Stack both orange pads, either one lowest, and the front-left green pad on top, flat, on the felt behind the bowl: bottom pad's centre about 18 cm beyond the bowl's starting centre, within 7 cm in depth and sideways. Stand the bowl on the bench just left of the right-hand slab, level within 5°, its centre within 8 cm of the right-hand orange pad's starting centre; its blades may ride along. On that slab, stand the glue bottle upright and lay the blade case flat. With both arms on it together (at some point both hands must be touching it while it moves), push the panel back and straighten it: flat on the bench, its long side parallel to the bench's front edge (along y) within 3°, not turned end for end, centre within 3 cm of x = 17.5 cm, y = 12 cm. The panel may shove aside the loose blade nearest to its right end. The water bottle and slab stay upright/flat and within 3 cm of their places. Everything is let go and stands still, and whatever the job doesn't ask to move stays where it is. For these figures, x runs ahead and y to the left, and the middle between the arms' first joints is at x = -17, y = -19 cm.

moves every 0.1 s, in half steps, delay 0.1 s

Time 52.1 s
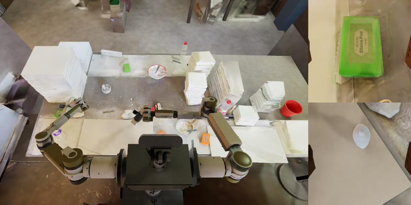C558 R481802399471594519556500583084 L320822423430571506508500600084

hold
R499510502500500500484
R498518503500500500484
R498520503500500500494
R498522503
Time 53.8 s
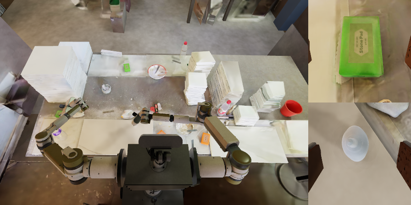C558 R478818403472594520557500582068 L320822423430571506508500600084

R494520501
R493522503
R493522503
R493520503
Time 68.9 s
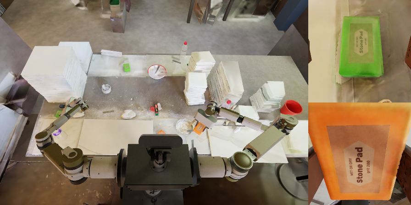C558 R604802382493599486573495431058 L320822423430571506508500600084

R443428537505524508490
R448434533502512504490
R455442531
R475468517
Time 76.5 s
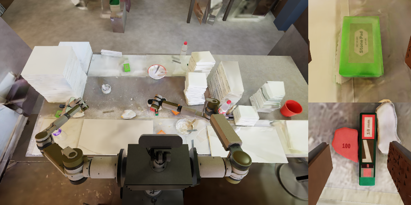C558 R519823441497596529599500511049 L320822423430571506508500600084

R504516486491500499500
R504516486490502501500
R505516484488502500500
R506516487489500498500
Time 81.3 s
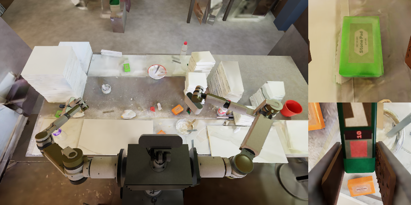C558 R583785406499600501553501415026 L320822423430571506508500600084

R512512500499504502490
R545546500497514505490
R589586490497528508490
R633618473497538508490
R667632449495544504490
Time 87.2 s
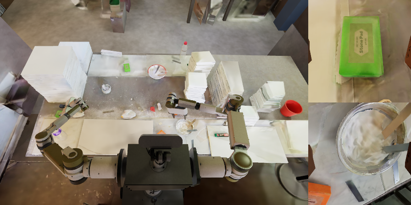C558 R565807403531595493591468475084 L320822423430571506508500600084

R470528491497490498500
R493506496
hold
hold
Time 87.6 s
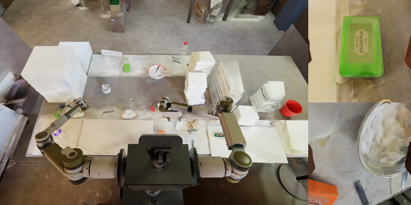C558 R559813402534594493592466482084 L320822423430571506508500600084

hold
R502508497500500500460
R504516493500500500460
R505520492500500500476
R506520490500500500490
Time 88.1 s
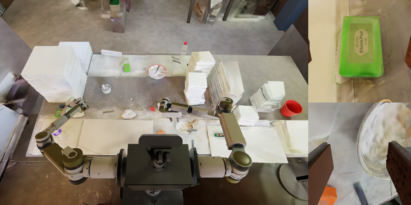C558 R560815401534594493592466482045 L320822423430571506508500600084

R506520490
R505520492
R505520492
R505520492
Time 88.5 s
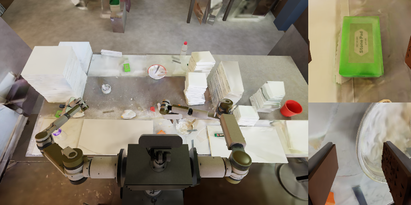C558 R561819400534594493592466482040 L320822423430571506508500600084

R505520492
R506520490
R505520492
R506520494
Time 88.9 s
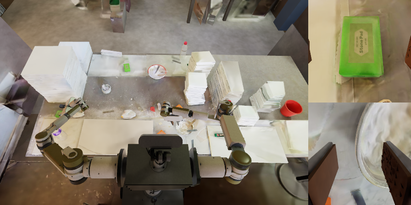C558 R562823398534594493592466482039 L320822423430571506508500600084

R508520495
R509520496
R507520497
R506518499
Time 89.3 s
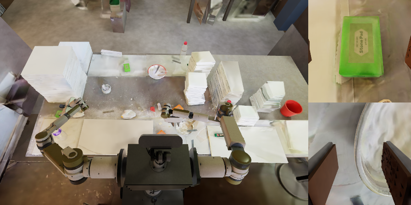C558 R564828397534594493592466482039 L320822423430571506508500600084

R506514499
R504512498
R503508499
R501504498
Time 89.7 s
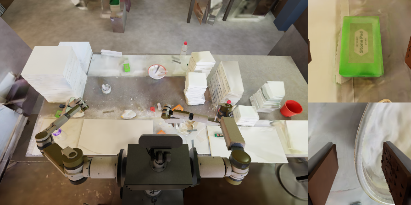C558 R565830397534594493592466482039 L320822423430571506508500600084

R501502498500500500461
R500500500500500500461
R500500500500500500484
R500500500500502500494
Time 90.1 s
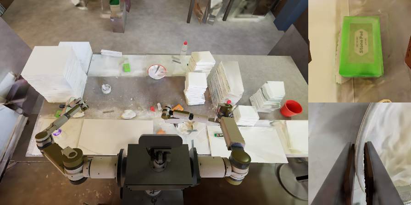C558 R565831397534594493592466482007 L320822423430571506508500600084

R500500500500502500494
R500500500500500500494
R506478499
R508458498
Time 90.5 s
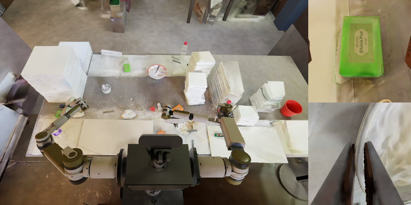C558 R565830397534594493592466482007 L320822423430571506508500600084

R534448488
R559446478
R541470488
R512492500
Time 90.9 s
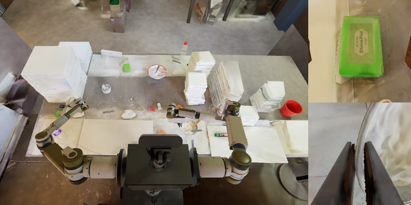C558 R572821393533594493592466482007 L320822423430571506508500600084

hold
hold
R517504496
R555512485
R593518469
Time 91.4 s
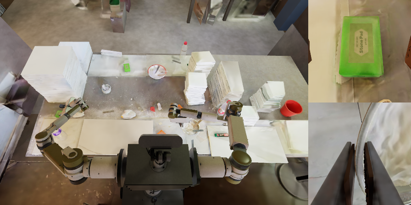C558 R576820393533594493592466482007 L320822423430571506508500600084

R612518457
R602514455
R568508467
R530504486
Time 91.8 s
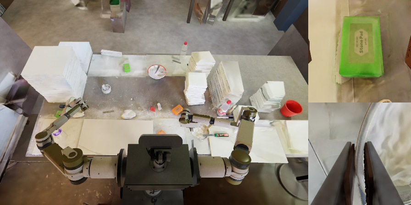C558 R596824385533594493592466481007 L320822423430571506508500600084

R507500497
hold
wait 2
R500508500
R500514500
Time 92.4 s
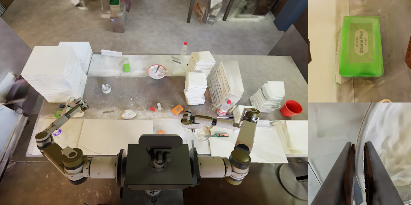C558 R598824384533594493592466481007 L320822423430571506508500600084

R500516500
R500516500
R500518500
R500518500
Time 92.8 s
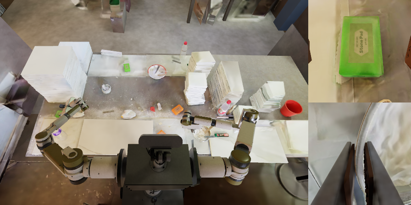C558 R598828384533594493592466481007 L320822423430571506508500600084

R499516497
R499512497
R500508500
R500504500
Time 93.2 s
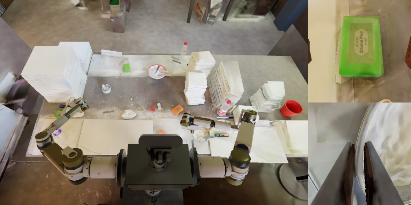C558 R598831383533594493592466482007 L320822423430571506508500600084

R500502500500500500534
R500500500500500500534
R500500500500500500517
hold
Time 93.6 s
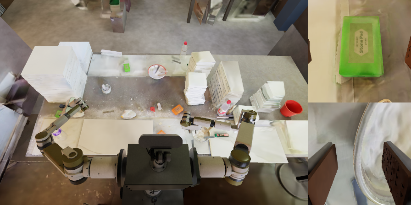C558 R598831384533594493592466482040 L320822423430571506508500600084

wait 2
R494484501
R489470502
R486444503501492503540
R483424504500486507540
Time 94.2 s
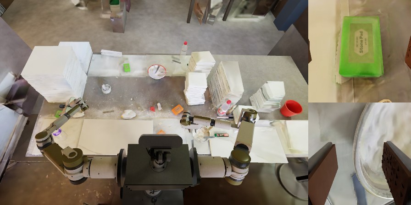C558 R597826384533594493592466483051 L320822423430571506508500600084

R491426506500476512521
R498432506501468513500
R502462504502484508500
R503490502
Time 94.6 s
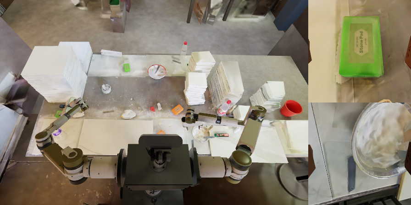C558 R595812384527596498596473500083 L320822423430571506508500600084

hold
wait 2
R475508506501490503500
R410522512499470513500
R333534510495446523500
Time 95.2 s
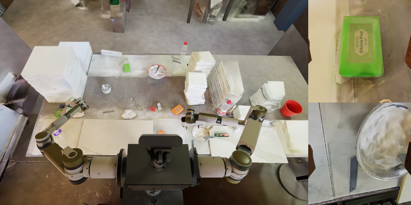C558 R590812385523597500597477507083 L320822423430571506508500600084

R282534500497432527500
R268526481500432531500
R299514470500442526500
R370506474502462515500
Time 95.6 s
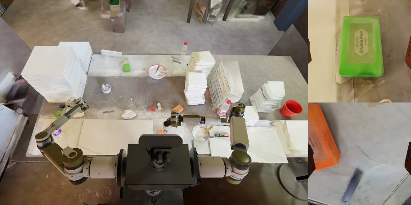C558 R546819385501600505585496552083 L320822423430571506508500600084

R447502486500486507500
R490500496
hold
hold
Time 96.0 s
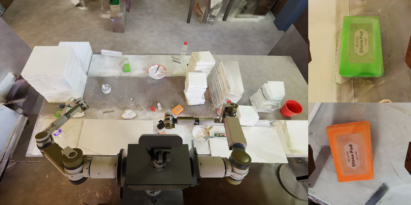C558 R534819382496600505579500562083 L320822423430571506508500600084

hold
R500508496500498500500
R501516491499496497500
R502520489498496496500
R499520490497494498500
R501520491497494498500
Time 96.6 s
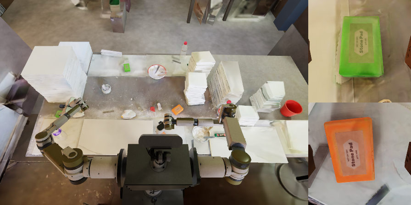C558 R534822381497600504577500563083 L320822423430571506508500600084

R502518489
R502518489498496499500
R502520489497494498500
R502520489
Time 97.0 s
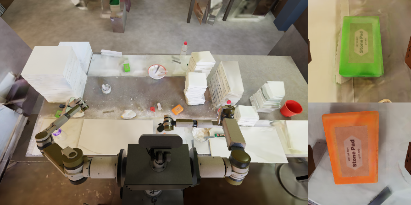C558 R535826379498600502575500566083 L320822423430571506508500600084

R499520490498496499500
R499520490497496498500
R501520491497496498500
R502520494
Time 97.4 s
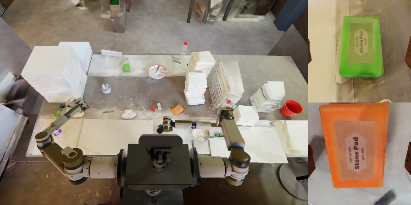C558 R535831377500600501573500568083 L320822423430571506508500600084

R499520497
R498520499
R501518498
R501516498
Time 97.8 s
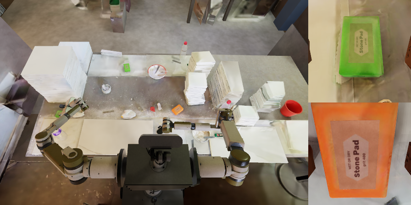C558 R535835377500600500573500569083 L320822423430571506508500600084

R498512499
R500508500
R500504500
R500502500500500500460
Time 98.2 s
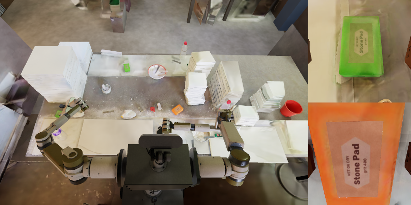C558 R535837377500600500573500569083 L320822423430571506508500600084

R500500500500500500460
R500500500500500500460
R500500500500500500460
R500500500500500500460
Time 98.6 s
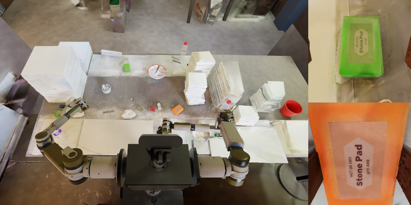C558 R535837377500600500573500569057 L320822423430571506508500600084

R500500500500500500460
R500484500
R501468498
R504444509502508501490
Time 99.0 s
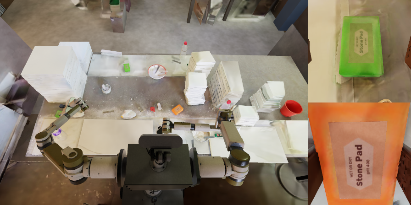C558 R535835376500600500573500569057 L320822423430571506508500600084

R509428520500516500490
R513434527500526500490
R515442533503534499490
R509468523503520499490
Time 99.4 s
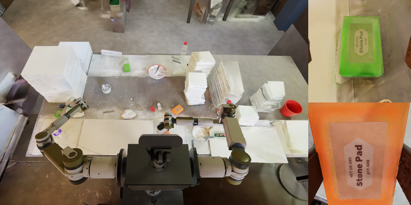C558 R537822380500600500583500556057 L320822423430571506508500600084

R502492508
hold
hold
R504502509498506499490
R513510536498524499490
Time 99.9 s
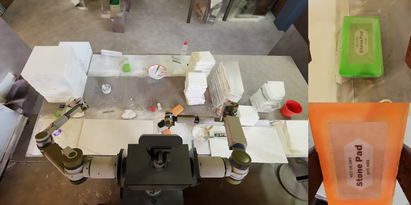C558 R538819382500600500586500551057 L320822423430571506508500600084

R524518570499546497490
R540522598498564496490
R551520617498576496490
R565516633500586496490
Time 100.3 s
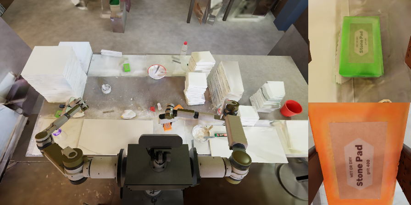C558 R545823399502600498599499513056 L320822423430571506508500600084

R573512639502590497490
R578506632503588499490
R581498620504582500490
R575494602504570500490
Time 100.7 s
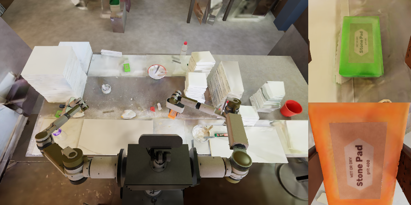C558 R561826427501600498585498448056 L320822423430571506508500600084

R559492575503552502490
R536494544503532502490
R514498516502512501490
hold
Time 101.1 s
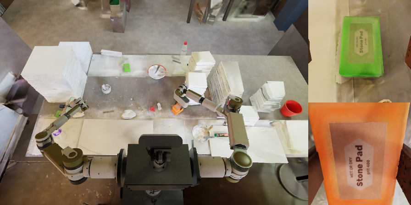C558 R571825441500600500563500422056 L320822423430571506508500600084

hold
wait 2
R499506502
R497512501
R500516500
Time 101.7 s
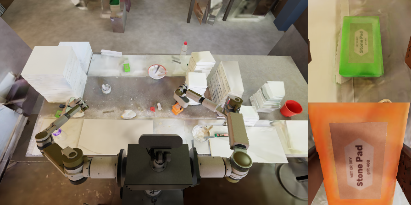C558 R571825441499600500562501422056 L320822423430571506508500600084

R501518498
R501518498
R498518499
R498514499
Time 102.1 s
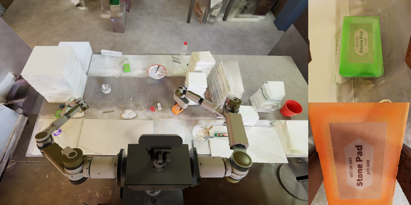C558 R571829441499600500562501422057 L320822423430571506508500600084

R500512500
R500508500
R500504500
R500502500498500499527
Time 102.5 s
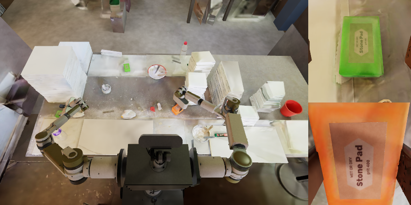C558 R571831441499600500562501422057 L320822423430571506508500600084

R501502498500498500527
R500500500500498500516
hold
hold
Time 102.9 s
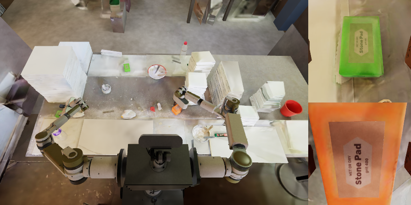C558 R571831441500600500563500422083 L320822423430571506508500600084

hold
R500480500
R500460500
R523438491
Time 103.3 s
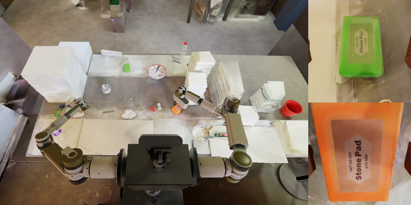C558 R571829441500600500563500422083 L320822423430571506508500600084

R544426478
R564426474
R574432469
R577434468
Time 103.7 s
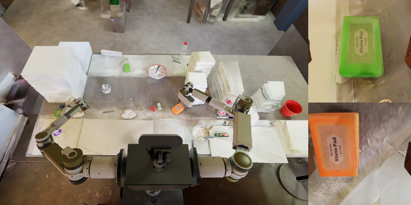C558 R581814436500600500563500423083 L320822423430571506508500600084

R575432467
R575432467
R575432467
R576432465
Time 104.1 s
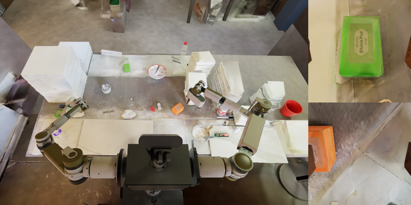C558 R597800428500600500563500422083 L320822423430571506508500600084

R575432467
R568440472
R559448474
R533472485
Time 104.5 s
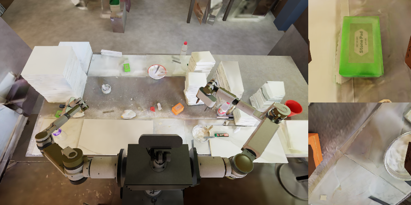C558 R611786420500600500563500422083 L320822423430571506508500600084

R508492498
hold
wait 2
L497508501
L496518502
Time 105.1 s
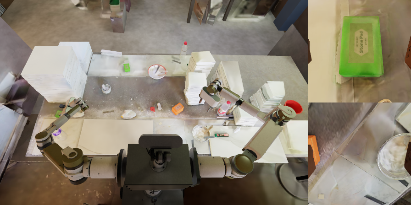C558 R614784419500600500563500422083 L320822423430571506508500600084

L493520503
L493522503
L494522501
L496520502499498502500
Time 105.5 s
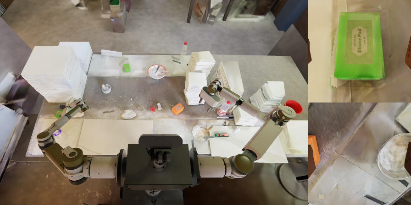C558 R614784419500600500563500422083 L318826424430571506508500600084

L496520502
L496522502
L492520502
L490518501
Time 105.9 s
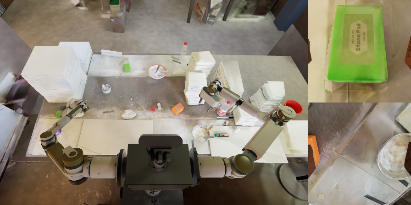C558 R614784419500600500563500422083 L317831424430571505508501600084

L490518501
L487516501
L486514500
L486514500
